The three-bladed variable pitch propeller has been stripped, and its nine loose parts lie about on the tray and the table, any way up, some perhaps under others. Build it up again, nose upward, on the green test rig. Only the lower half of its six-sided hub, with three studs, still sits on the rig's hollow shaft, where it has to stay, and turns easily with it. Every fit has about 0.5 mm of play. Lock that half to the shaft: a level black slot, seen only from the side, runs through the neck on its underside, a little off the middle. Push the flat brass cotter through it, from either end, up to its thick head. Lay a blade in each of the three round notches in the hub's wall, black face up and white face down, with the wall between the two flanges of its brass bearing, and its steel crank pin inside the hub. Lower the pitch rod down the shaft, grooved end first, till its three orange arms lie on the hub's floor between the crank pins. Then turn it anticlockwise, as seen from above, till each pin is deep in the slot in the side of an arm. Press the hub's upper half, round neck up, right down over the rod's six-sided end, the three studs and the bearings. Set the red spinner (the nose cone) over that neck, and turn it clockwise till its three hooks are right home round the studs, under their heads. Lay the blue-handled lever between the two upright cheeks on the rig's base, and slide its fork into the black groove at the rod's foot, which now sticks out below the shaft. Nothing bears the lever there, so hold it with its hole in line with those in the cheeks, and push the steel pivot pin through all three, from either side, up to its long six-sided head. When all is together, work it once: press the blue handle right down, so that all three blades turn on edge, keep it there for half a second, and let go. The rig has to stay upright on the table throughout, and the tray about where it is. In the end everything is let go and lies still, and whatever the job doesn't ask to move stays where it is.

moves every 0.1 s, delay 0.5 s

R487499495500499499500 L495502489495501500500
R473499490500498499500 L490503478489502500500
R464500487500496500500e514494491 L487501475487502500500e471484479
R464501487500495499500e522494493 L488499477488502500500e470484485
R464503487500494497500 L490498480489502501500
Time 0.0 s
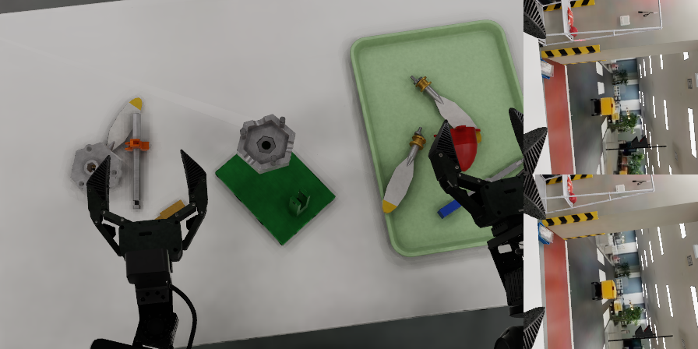C574 R571718340477500597597513523095e584711189 L460723327488500599599509512095e449712178

R464504487501495498465 L491499481488502500500
R465505487501495499465e517496500 L491499482487502500500
R466508487500495499470e524496503 L490498483488502500500
R464511486500493497484 L491497483489502500500
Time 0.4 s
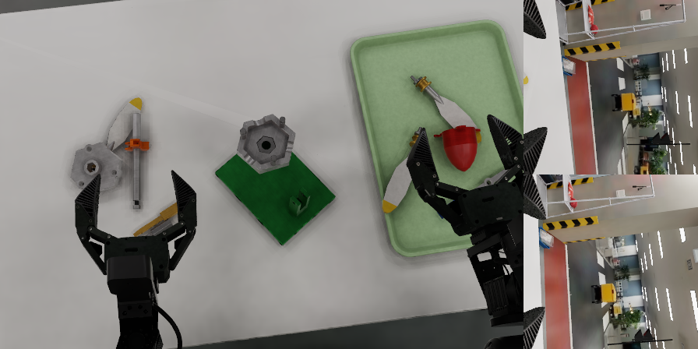C574 R559718335473500596596511526095e586710187 L456725318491517598599509507095e442707171

R464512487500494498500 L490498483488502501500
R466512488500495498500e512500508 L491498484488502501500
R467513489500495498500e515500512 L490495487489502500500
R466515488500493498500 L491496487489502500500e497510522
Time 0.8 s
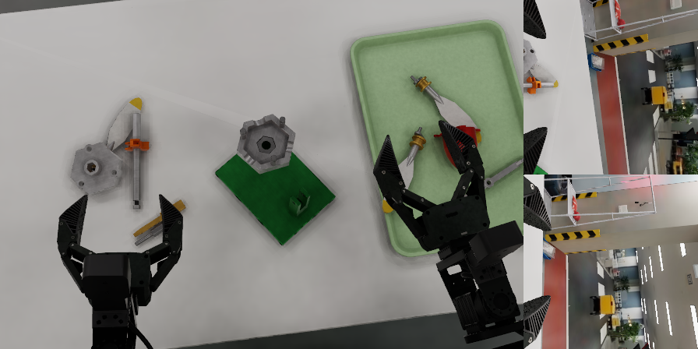C574 R546719330467499595594509532063e591709186 L453726310495536593600509502095e437704168

R467516488500494498500 L489495487490501501500e498511528
R468517489501495498500 L488496487489501501500
R469518490501495499500e502504513 L489497487489501500500
R470519490500496499500e504504515 L489495489490501500500e456490534
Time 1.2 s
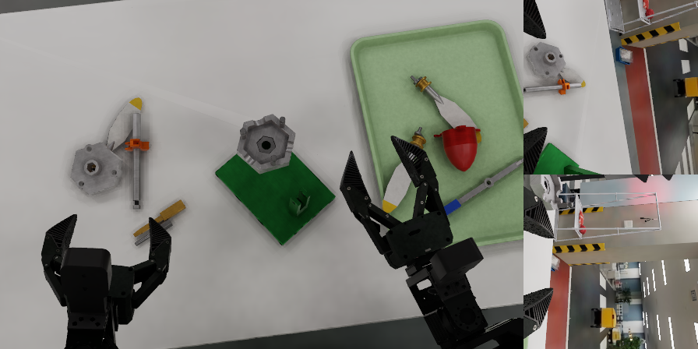C574 R533724325461500592592505539060e595709188 L450728302498554584600508497095e436706172

R470519490500495498500 L484501483486501501500e439476529
R469520489500495498500 L482500479483502501500e425460523
R471520490500497499500 L480500476482502500500e420446518
R482512494e500503512 L477502470478502500500e421432514
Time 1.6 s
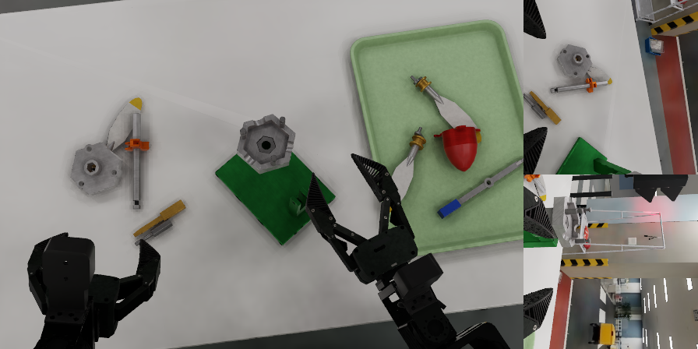C574 R520731320454500589589503546060e595710191 L449728296501566575599507492095e434709182

R493504499e509501512 L479505470479501501500e438434512
R499499500 L486506481486501502500
L491505484491502501500
L492503486493501500500
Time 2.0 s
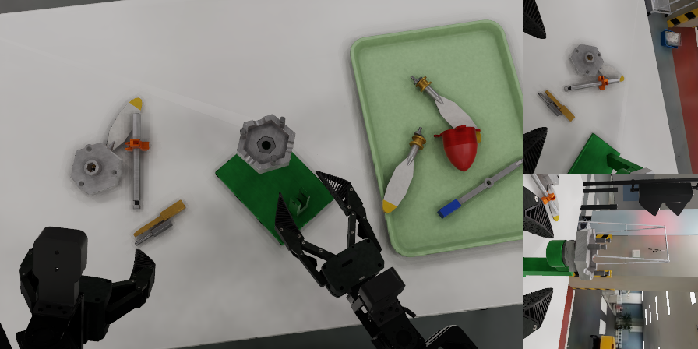C574 R510738316449501586586500551060e594711195 L447728291503575566599505489095e420702188

L493502488494500500500e487476500
Re508499507 L494502491495500501500e488476501
Re509499508 L494501492496501501500
L496501492496501500500
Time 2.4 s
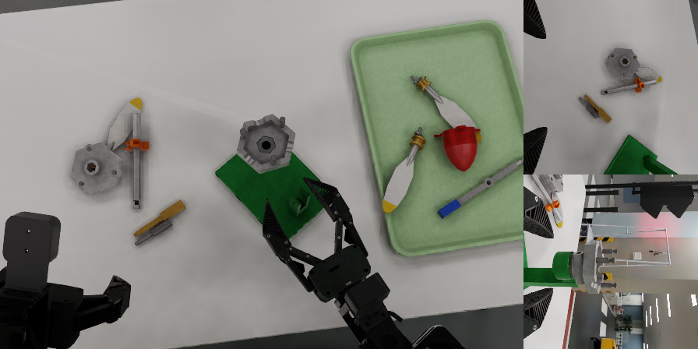C574 R507740315449501586586500551060e595712199 L441729281505589545599502485095e397680192

L495501493496500500500
L496501493496500500500
L496501494497500501500
L497501497
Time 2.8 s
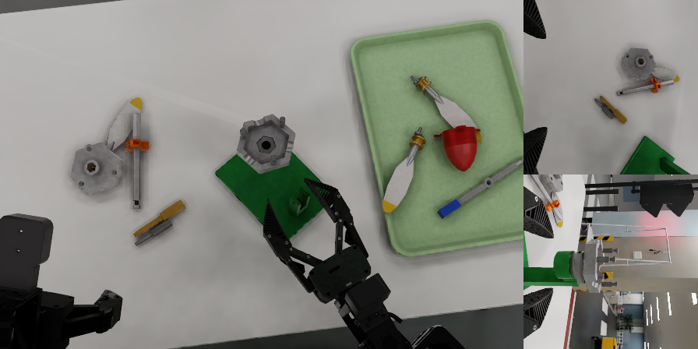C574 R507740315449501586586500551060e596712199 L439730276506592538599500484095e393673192

Re505500505 Le498494500
Re505500505 Le498494500
hold
hold
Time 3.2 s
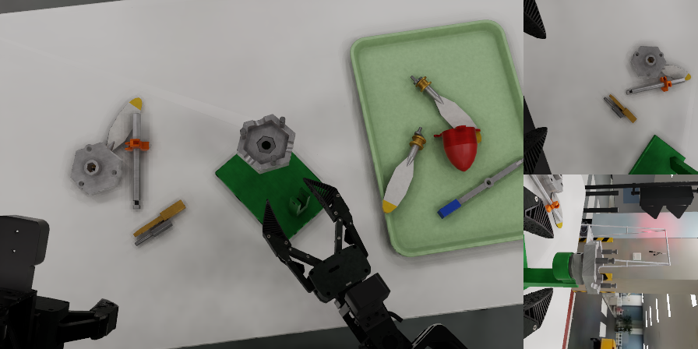C574 R507740315449501586586500551060e596712200 L438730274506594534599499484095e392671192

hold
hold
R503496503502500495500 L501501503501504500500
R505492505505500491500 L503503505501509501500
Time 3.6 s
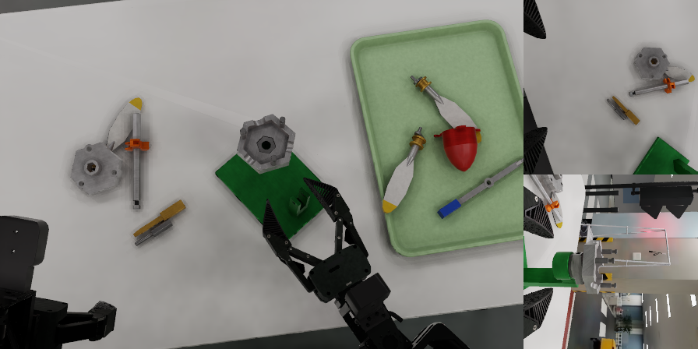C574 R507740315449501586586500551060e598712202 L437730273506594533599500484095e391669193

R507488507507500487500 L505505507501513502500
R509488508507501485500 L506506508501516503500
R510486508508501484500 L506506509502518503500e493482517
R509488508509501484500 L506506509502518503500e493478516
R509490508509501484500 L507505507502519504500
R508491507508501484500 L507506506501519504500
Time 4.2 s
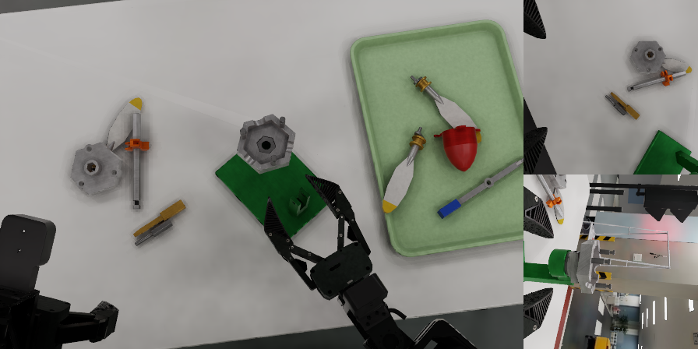C574 R508738316449502586585487551060e600711203 L439731275508594534596501472095e390667195

R507491506508501484500 L507504506502519503500
R507491506508501484500 L507504506502520503500e494471508
R507492506508501484500 L508505505502520503500e493466508
R507493507508500484500 L503507503501519504500
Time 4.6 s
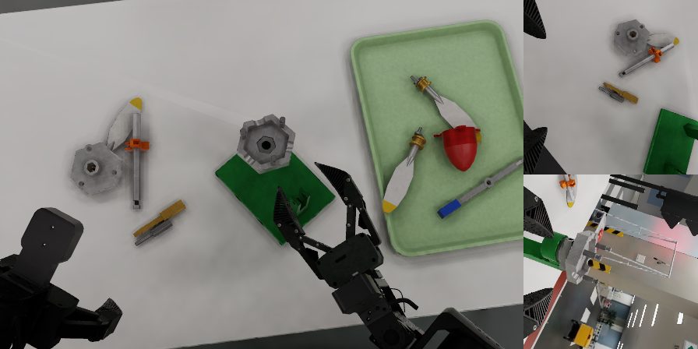C574 R512734319451503587580461546060e605710205 L441734279513593533585507448095e388661202

R507495507508500484500 L506507502501519503500
R508495507508501484500 L507505504501519503500
R508497506508501484500 L506506502501519503500
R508498507508501484500 L508506503502519502500
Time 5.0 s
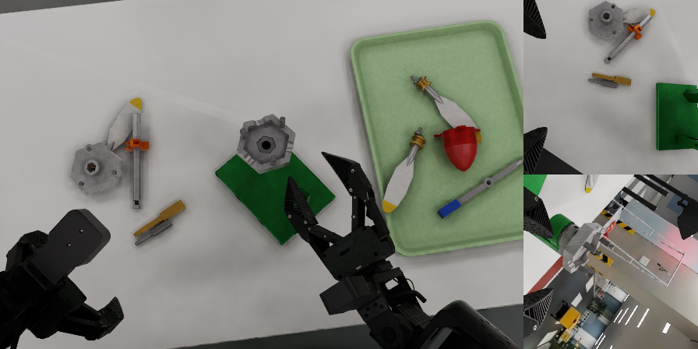C574 R515731322453503588570441540060e607709207 L444735283518593532569512429095e387657205

R509500508508501483500 L505507502501518503460
R509501508508501484500 L504507504501518503460
R509503507507501484500 L505507505501518503460
R509505507507501483500 L503507504501518503460
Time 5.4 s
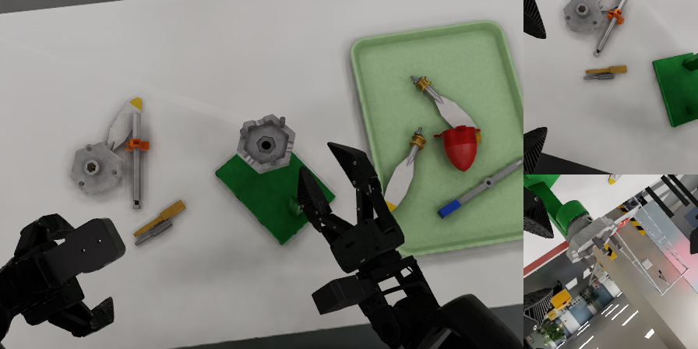C574 R519729325455503589552420529060e610707211 L446737285522593529543517411095e386653207

R510506508508501483500 L504507504501518502472
R511507509508501484500 L502506505501518503482
R510508509507501485500 L503506505501516503492
R509508507505501488500 L502505505502513502500
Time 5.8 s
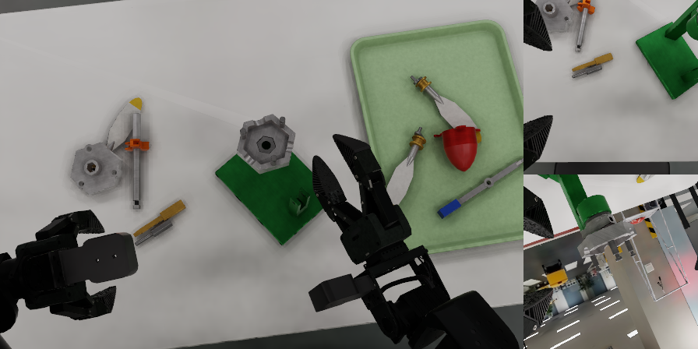C574 R522729329457502590532407517060e612707214 L448739287525594524515521403059e387655207

R508507506504500490500 L501504504501510501500
R505505504503500494500 L499503502500506501500
R503502502e498501498 L501503503501509502500
L503504504501514503500
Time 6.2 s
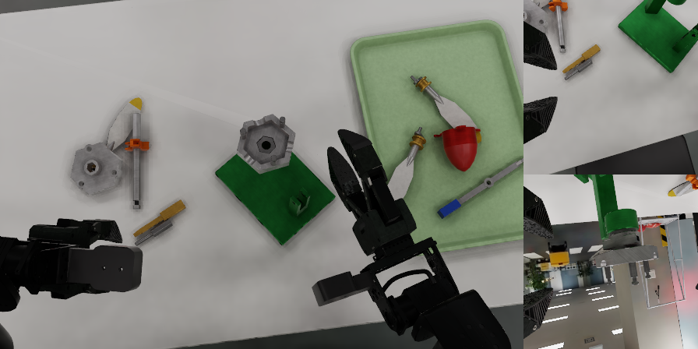C574 R526731332459501591512401506060e613706217 L450741289527594520491523403033e387657207

L502504504501511502500
L501504505501511501500
L502505505501514502500
L501504505501510502500
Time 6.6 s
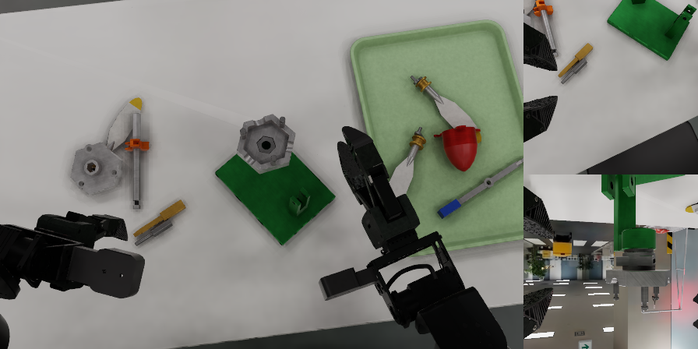C574 R528733334459500591500400500060e613706219 L451742290527595517473524407031e388661209

L500502502500504501500
hold
hold
hold
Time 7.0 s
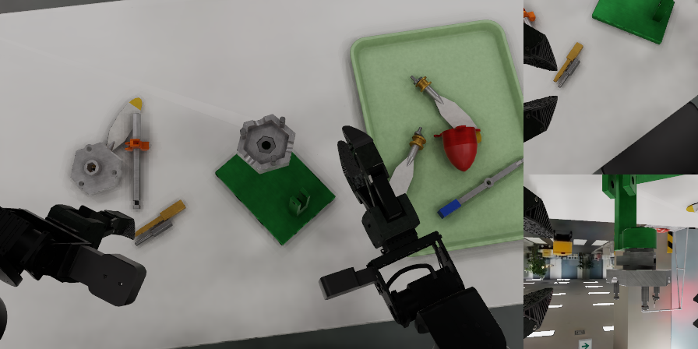C574 R528733334459500591500400500060e613706219 L452744292528595513455525414031e389664211

L501503502501508501500
L503504504502516502500
L504505507502518503500
L503504508502518503500
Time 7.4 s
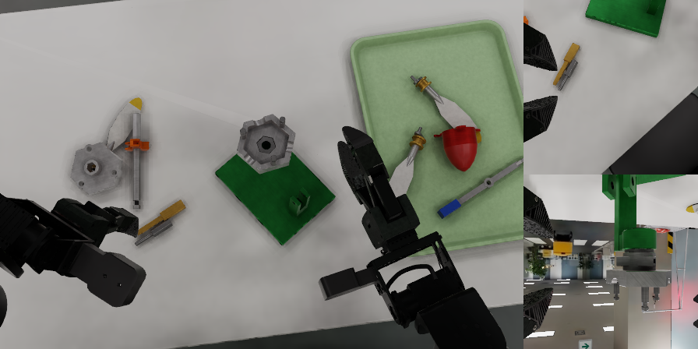C574 R528733334459500591500400500060e613706219 L452744293527595512451525416031e390667213

L504504507502518503500
L503504507502518503500
L504505507501518503500
L503505508502518503500
L504504508502518503500
